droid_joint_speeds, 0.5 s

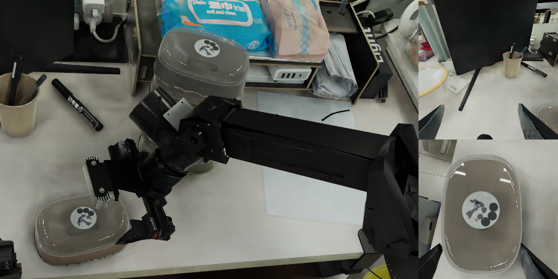R joints 44 130 103 -43 -25 -53, 312 108 41, -10 51 -86, 98 20 1, 87. L joints 1 2 1 -5 -6 2, 244 328 143, 98 12 -13, 12 -99 -4, 88. Camera -105 192 772, 59 -27 -76, -17 -96 21

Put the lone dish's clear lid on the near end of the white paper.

[0.00, 0.00, 0.01, -0.01, 0.00, -0.01, 0.15, 0.00, 0.00, 0.00, 0.00, 0.00, 0.00, 0.00]
